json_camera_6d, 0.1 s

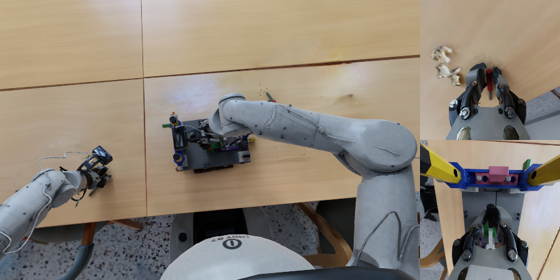R -47 2 776, -47 28 84, -17 -96 22, 15. L -423 143 884, 17 1 99, 78 62 -14, 14. Camera 909, 0 -21 -98
{"right": {"position": [-0.047, 0.002, 0.776], "rotation": [-0.868, 0.036, -0.495, -0.167, -0.961, 0.222], "gripper": 0.015}, "left": {"position": [-0.423, 0.143, 0.884], "rotation": [0.609, -0.788, -0.095, 0.776, 0.616, -0.136], "gripper": 0.014}}

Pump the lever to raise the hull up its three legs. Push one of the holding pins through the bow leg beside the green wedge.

{"right": {"position": [-0.046, -0.005, 0.758], "rotation": [-0.864, 0.040, -0.502, -0.168, -0.962, 0.213], "gripper": 0.000}, "left": {"position": [-0.423, 0.143, 0.884], "rotation": [0.608, -0.788, -0.095, 0.776, 0.616, -0.136], "gripper": 0.000}}
